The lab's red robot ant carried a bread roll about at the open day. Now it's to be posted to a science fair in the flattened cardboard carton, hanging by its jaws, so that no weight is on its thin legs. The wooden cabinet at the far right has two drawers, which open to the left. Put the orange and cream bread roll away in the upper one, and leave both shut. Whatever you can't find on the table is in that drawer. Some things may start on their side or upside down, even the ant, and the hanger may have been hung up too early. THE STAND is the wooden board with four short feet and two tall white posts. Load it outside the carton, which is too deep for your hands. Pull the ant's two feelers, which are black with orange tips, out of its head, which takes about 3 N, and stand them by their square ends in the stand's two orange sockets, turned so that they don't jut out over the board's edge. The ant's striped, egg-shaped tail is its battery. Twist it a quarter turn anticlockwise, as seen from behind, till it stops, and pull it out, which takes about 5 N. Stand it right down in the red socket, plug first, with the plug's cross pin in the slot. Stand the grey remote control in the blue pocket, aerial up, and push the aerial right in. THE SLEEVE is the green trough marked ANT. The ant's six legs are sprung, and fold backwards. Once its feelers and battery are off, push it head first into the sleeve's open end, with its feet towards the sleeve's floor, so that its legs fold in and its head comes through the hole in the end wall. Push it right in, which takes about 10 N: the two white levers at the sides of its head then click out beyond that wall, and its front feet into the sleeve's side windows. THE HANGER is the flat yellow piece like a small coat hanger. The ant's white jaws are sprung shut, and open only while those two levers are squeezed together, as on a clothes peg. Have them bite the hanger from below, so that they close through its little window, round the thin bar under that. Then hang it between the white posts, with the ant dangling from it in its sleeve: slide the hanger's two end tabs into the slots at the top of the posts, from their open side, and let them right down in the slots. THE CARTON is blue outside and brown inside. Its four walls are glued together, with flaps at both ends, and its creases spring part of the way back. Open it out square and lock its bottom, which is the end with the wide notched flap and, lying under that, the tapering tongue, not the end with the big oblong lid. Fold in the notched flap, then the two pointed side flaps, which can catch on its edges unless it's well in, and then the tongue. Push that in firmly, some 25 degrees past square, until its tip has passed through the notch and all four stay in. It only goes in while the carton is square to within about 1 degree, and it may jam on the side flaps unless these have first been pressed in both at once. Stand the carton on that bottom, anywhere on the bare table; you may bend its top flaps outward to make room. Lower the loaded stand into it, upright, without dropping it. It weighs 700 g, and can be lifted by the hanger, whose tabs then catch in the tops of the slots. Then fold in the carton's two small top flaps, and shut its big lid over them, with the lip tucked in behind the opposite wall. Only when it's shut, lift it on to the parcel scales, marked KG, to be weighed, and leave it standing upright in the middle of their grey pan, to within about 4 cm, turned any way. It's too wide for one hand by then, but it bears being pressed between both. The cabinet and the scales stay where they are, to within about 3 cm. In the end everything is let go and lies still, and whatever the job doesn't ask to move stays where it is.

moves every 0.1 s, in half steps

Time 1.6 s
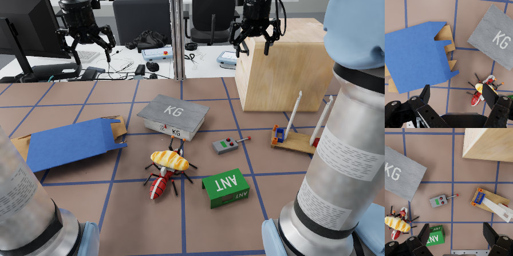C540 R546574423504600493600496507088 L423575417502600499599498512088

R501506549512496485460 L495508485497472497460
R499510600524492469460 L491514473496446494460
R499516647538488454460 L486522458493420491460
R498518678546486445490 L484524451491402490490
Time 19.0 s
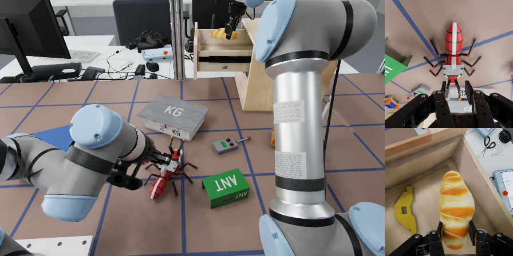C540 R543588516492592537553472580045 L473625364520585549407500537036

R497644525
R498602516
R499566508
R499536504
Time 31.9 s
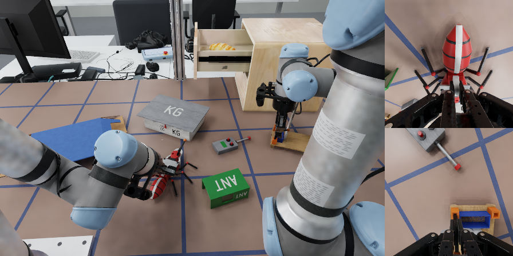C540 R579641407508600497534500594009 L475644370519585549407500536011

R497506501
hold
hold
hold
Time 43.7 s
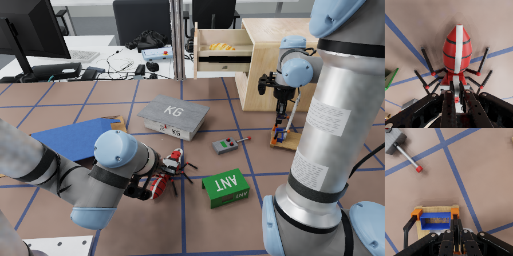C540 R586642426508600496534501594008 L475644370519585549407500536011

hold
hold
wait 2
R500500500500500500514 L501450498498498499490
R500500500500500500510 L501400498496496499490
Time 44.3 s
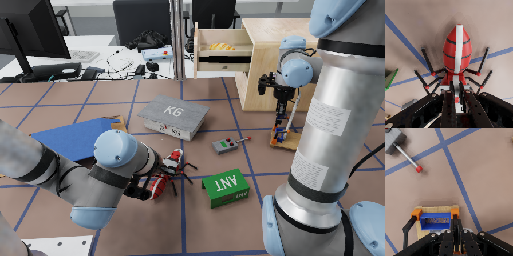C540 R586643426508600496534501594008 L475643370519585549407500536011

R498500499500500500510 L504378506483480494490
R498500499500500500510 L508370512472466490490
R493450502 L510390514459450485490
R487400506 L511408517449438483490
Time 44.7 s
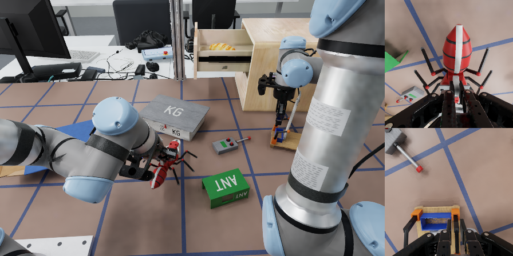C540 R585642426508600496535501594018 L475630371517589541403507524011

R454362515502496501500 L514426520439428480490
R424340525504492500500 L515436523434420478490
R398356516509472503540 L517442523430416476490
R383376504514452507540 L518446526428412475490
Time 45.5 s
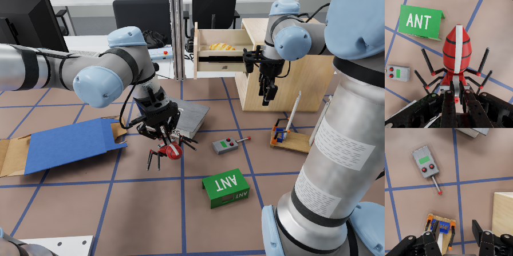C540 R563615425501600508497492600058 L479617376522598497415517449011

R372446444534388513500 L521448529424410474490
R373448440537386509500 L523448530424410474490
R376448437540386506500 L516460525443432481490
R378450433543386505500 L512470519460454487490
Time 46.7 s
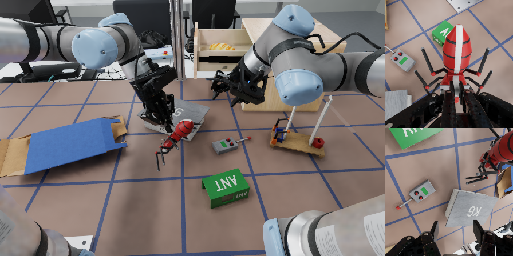C540 R521598399463585538408460501062 L482610380540588475447500415011

R406458401562402489500
R408458398564402489500
R410458392569402487500
R412460386573400487500
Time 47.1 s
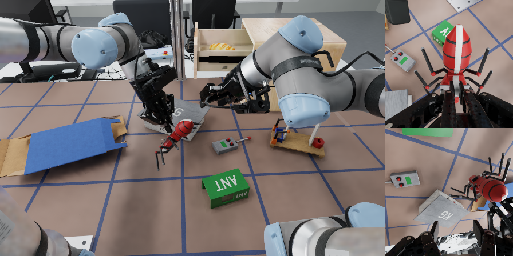C540 R510593387450576542416470454062 L482610381540588475447500415011

R415460383575402487500
R418462382577404488500
R438472409559428490500
R457480437541450494500
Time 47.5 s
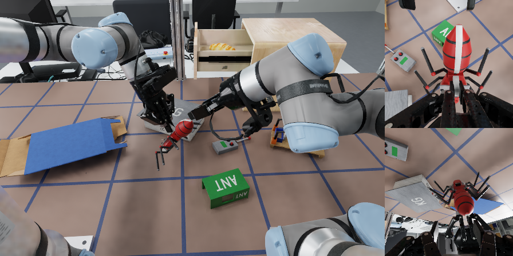C540 R501590375439567541437491423062 L482610380540588475447500415011

R477488464525472496500
R488494481513486499500
R495496492506494500500
R498498495
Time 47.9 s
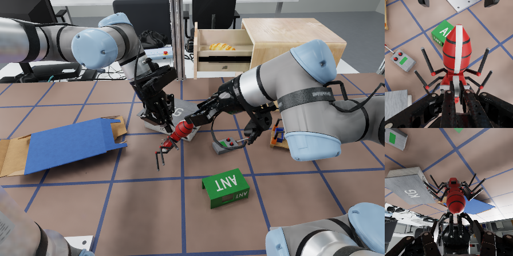C540 R498588371435564541447500415062 L482610380540588475447500415011

hold
hold
hold
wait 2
R486534510
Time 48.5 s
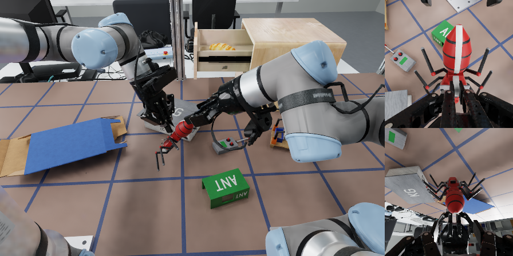C540 R498588370435564541447500415062 L482610380540588475447500415011

R470570519501502498500
R464584521
R462584522
R465576519
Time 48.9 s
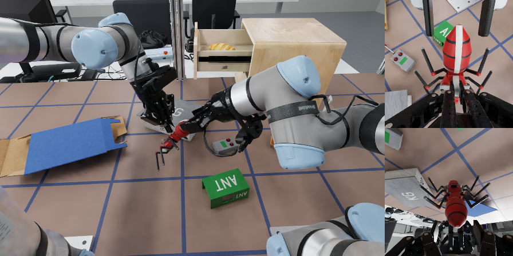C540 R494596373435564541447501415062 L482610380540588475447500415011

R468568518
R478550513
R486534508
R492520504
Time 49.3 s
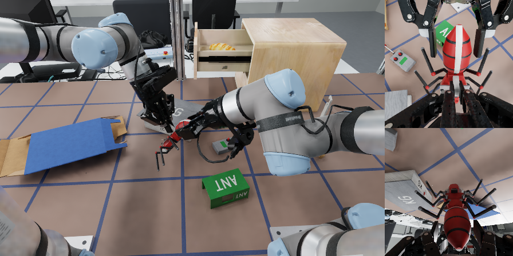C540 R491603375435564542446501416062 L482610380540588475447500415011

R495510502
R497506501500500500460
R498502499500500500460
R500502500500500500460
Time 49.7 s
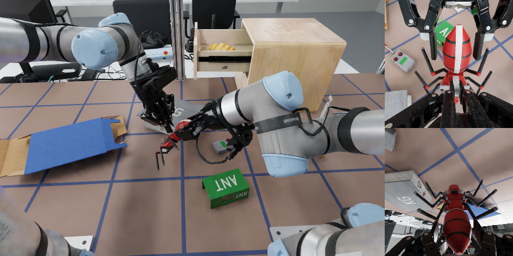C540 R491604375435564542446501416056 L482610380540588475447500415011

hold
R500500500500500500460
R500500500500500500460
R500500500500500500460
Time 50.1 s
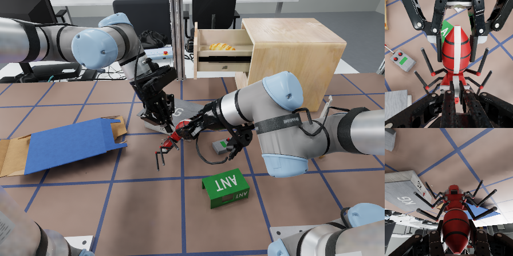C540 R491604375435564542446501416045 L482610380540588475447500415011

R500500500509478493460
R501500498521456484490
R501500498531436480490
R501498498539422474490
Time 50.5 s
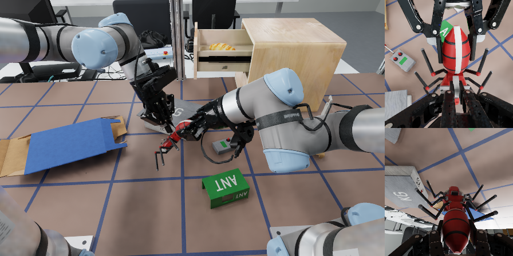C540 R491604375433565536460509409045 L482610380540588475447500415011

R501498498542414473490
R501498498544412474490
R501496498545410472490
R501496498545408472490
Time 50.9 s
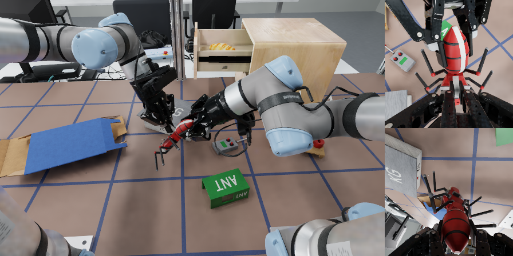C540 R491604375430568523497529404045 L482610380540588475447500415011

R501496498545408472490
R498498499545408472490
R498498499545408472490
R500498500545408472490
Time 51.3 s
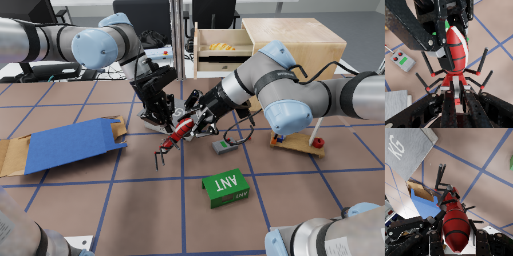C540 R491604374433573510536544418045 L482610380540588475447500415011

R501498498545406472490
R501498498545406472490
R501500498534428478490
R500500500523452485490
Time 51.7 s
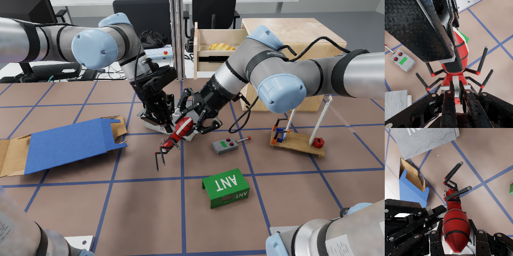C540 R491604374439579501565550443045 L482610380540588475447500415011

R503496499512474492490
R503494497503490497490
R505490498
R506488496
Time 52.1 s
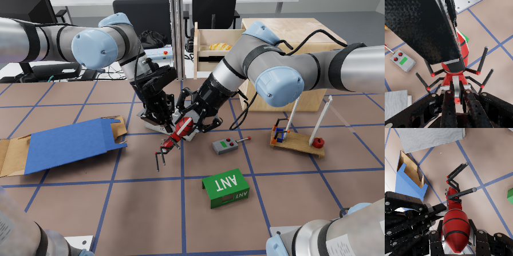C540 R491604374442581498572551453045 L482610380540588475447500415011

R505490498
R503492499
R503494499
R502496501
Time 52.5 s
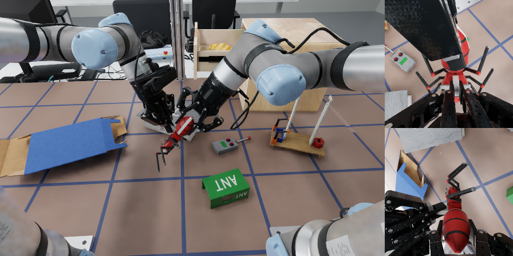C540 R492603374442581498572550452045 L482610380540588475447500415011

R502496501
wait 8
R505486498
R510476495500502500490
R516464491
R519454488
R547424481500504500490
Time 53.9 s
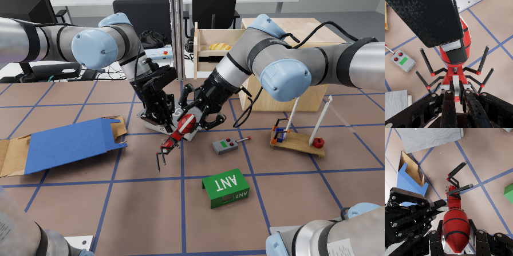C540 R493600373442581498572550452045 L482610380540588475447500415011

R576396475498508499490
R614402487494516498490
R641418499492524497490
R670442514489532496490 L485510494518530496490
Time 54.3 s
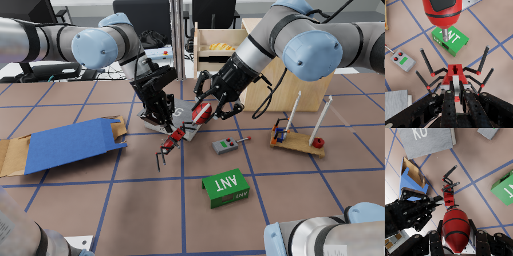C540 R506589371442582499569548446045 L482610380540588475447500415011

R687462525487536495490 L468522488537562492490
R699474533485540494490 L453532483555592489490
R706482536483542494490 L444540479567612486490
R710484537483544494490 L439542480574622485490
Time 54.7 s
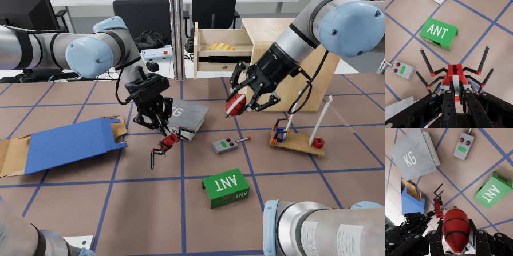C540 R529586375445583503561543433045 L477613379537591481423518439011

R712486538483546494490 L437544479576626485490
R714486539483546494490 L436546478578628486490
R714486539483546494490 L436546478578630486490
R714486539483544494490 L436546478578630486490
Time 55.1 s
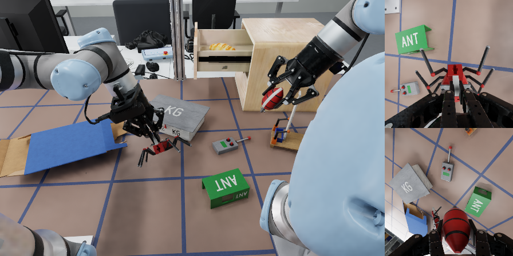C540 R555585380448585507547536420045 L470618377535593492406535495011

R716488539481544493490 L436546476578630484490
R716488539481544493490 L436544476578630484490
R716488539481546493490 L437544474578630484490
R718488540481546493490 L437544474578630484490
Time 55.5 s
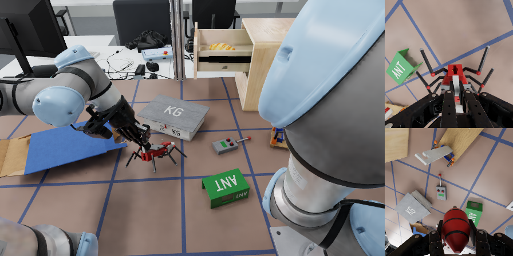C540 R577584385451587510535529411045 L463623374539592501419534547011

R718488540484546492490 L437546474580632485490
R718488540484546492490 L441548476578626484490
R718488540484546492490 L444552477576622485490
R700506542482546491490 L462566482562600487490
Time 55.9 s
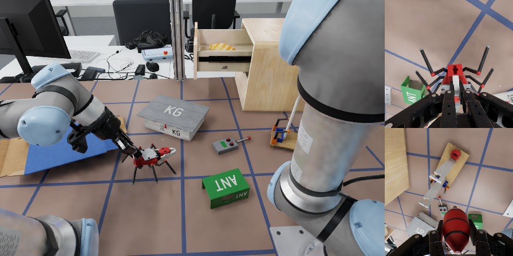C540 R606582390457589512515521403045 L455628372548588507459515590011

R683524542481548493490 L477578487548578490490
R636570542477552492490 L495590492533552493490
R593610543477558492490 L508598496518530496490
R552650543476562489490 L510586497510514497490
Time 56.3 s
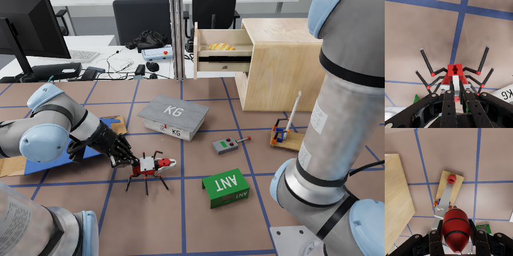C540 R624589395463592513495512401045 L454638371552585508484500599011

R520680544474564488490 L510572497503506499490
R498682540478554490490 L508548496
R482676536481546493490 L506530496
R471656527489532496490 L504516495
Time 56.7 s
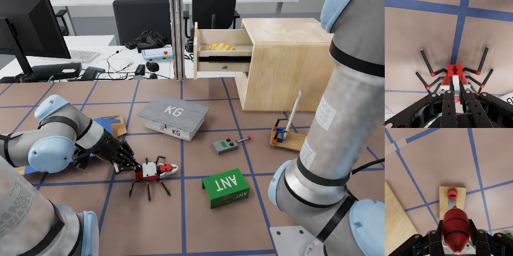C540 R625610400469594512472503404045 L454644371553584508486499599011

R464638523492520497490 L504510495
R459626519496510499490 L501508492498500499514
R457618518 L501508492497500501513
R465588513 L501508492497500501513
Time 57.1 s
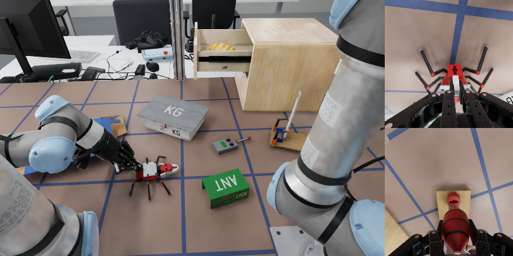C540 R621626403471595511466501406045 L455644371553584509486499599012

R476558508 L501508492497500501513
R485532505 L503508492498500499510
R492516504 L501504496
R497506503 L501504496
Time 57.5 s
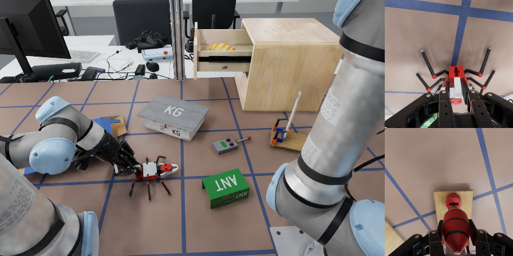C540 R619632403471595511466501406045 L455645371553585508486499599024

hold
hold
hold
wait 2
R500506500 L491454497499502502506
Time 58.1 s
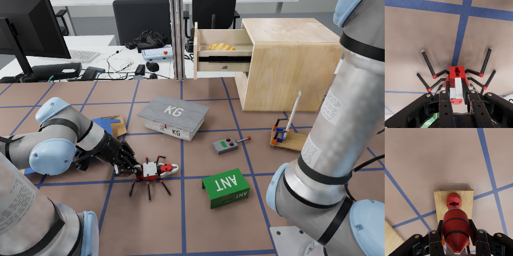C540 R618632404471595511466501406045 L455645370553584508486500599024

R499514502 L479406492499502502506
R499520502 L515390482500498506540
R499524502 L553388471498496510540
R499524502 L605408458496490516540
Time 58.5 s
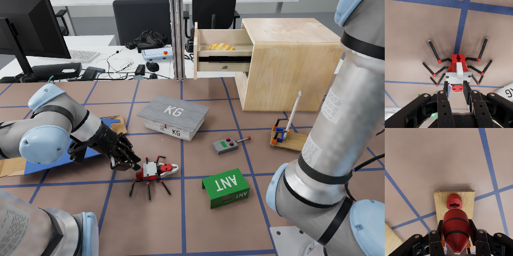C540 R618634404471595512466501406045 L456635368551585507486500599034

R500524500 L644428447495488519540
R500526500 L669454441496486522540
R500528500 L682472440496486522535
R500530500 L689494438496484522523
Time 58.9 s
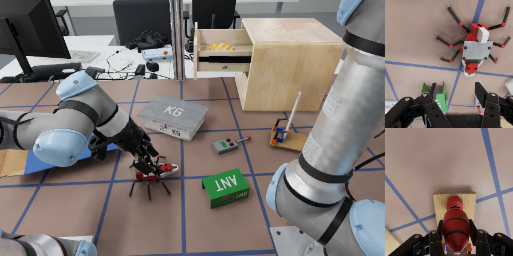C540 R618637404471595512466501406045 L475629362543590507481501598071

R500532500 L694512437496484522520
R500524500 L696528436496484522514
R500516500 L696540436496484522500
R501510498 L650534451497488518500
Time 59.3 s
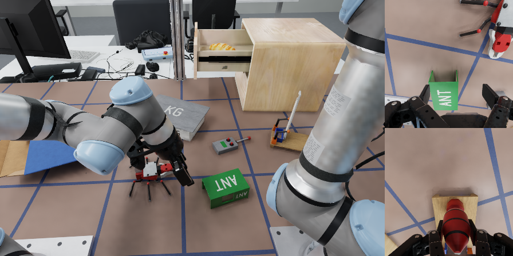C540 R618640404471595512466501406045 L497632354534594507474502597088

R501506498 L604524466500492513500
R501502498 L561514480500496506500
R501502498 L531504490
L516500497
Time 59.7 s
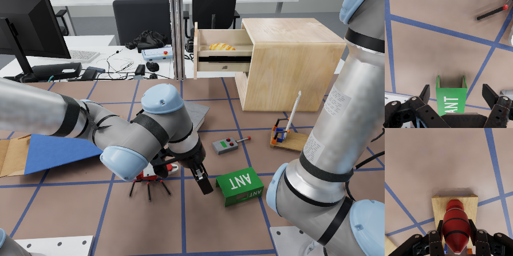C540 R618640404471595512466501406045 L507634351530595508472501596088

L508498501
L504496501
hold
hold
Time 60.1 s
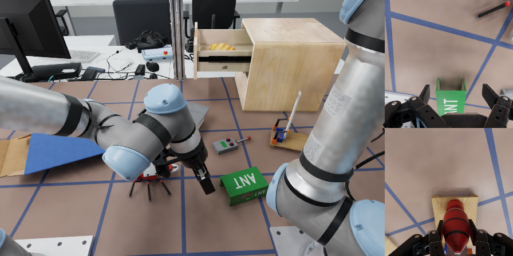C540 R618640404471595512466501406045 L508634351530595508472501596088

hold
hold
R500500500500500500519 L540516508
R500500500500500500519 L579532517
R500500500500500500519 L605550522
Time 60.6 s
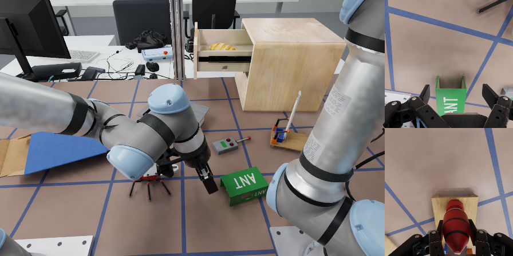C540 R618640404471595512466501406046 L512635352530595508472501596088

R500500500500500500519 L616562522502502501500
R513456494500500500517 L596570518
R528410489 L574574513
R534366483500500500525 L554578509
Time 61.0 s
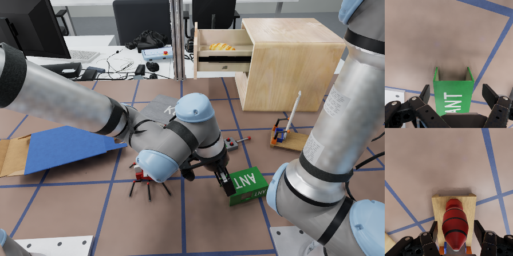C540 R619637403470595511466501406064 L523643355530595508472500596088

R537336480500500500525 L540578506
R526320476500500500525 L526562503
R512312473500500500525 L516542502
R503308469500500500513 L510526502
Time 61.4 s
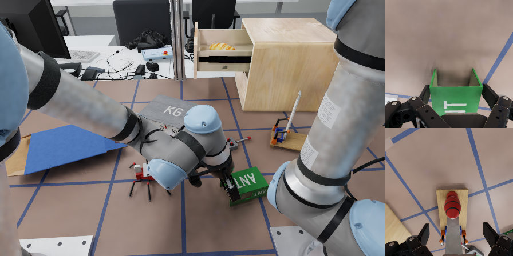C540 R623617401470595511466500406088 L527650355530595509473500596088

R495306468 L506514500
R495350475 L503508499500500500460
R494396481 L503504499500500500460
R496438488 L501502498500500500460
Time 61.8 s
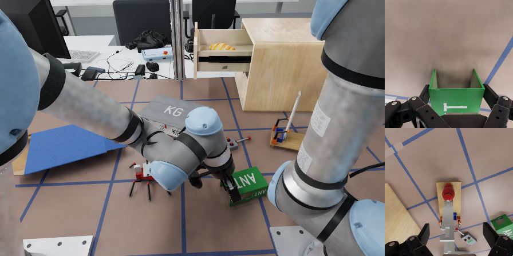C540 R622598398470595511466500406088 L528651355530595509473500596084

R498468493
R499482497 L500502500500500500460
R500490500 L500502500500500500460
R500494500 L498502499500500500460
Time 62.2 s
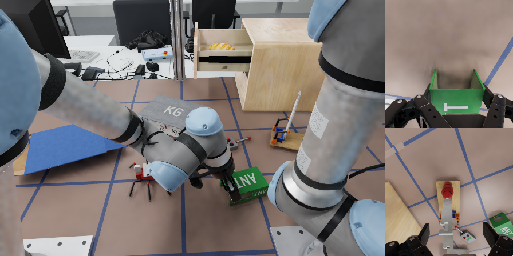C540 R622595397470595511466500406088 L528651355530595509473500596080

hold
hold
hold
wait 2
R452484503481502512500 L498452499
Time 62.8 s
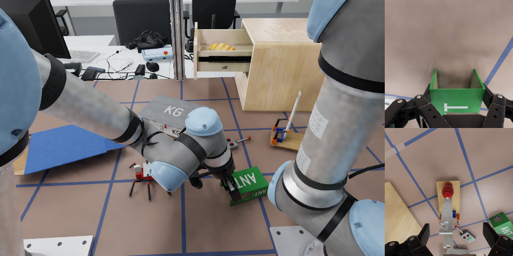C540 R622595397470595511466500406088 L528651355530595509473500596080

R402464506461506524500 L499402497
R356446509443508534500 L490362511509504499490
R328434511431510543500 L484336526520508499490
R310426511426512545500 L467346548539516498490
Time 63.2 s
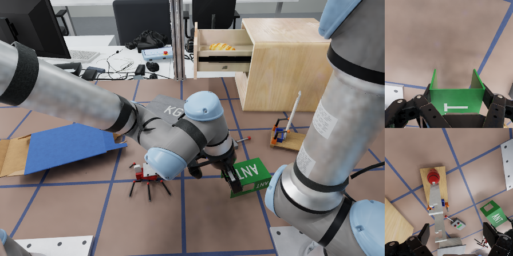C540 R607590398458591494464478409088 L527638356530595511474497597080

R304422511421512547500 L454362566555524497490
R300420511421512547500 L440382587572530495490
R299418513420512549500 L428396601586536493490
R299420513420512549500 L422404612596538493490
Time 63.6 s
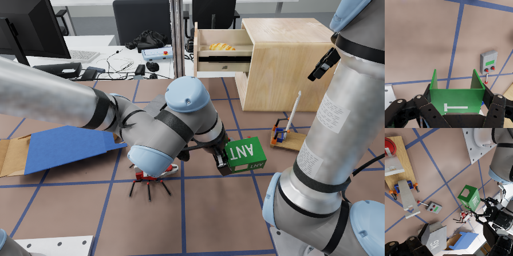C540 R583580400440574469468443424088 L521623366535588532485471595080

R301420514420512549500 L416408616603540493490
R305440515421512547500 L414408617605540492490
R309460515423512546500 L412408617607542493490
R319498516426512543500 L412410617607542493490
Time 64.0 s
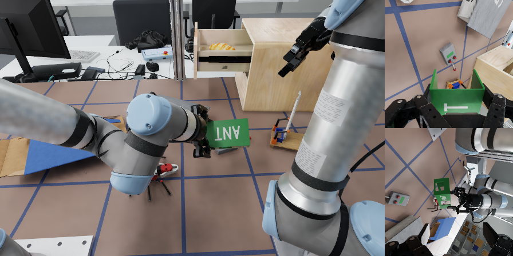C540 R560573401426548452480417448088 L512613380546566559498434575080

R325530516429512542500 L413410615606542495490
R336570516432512539500 L411410614606542495490
R343602514435512538500 L411410612608540495490
R348624514437510538500 L410410610609540494490
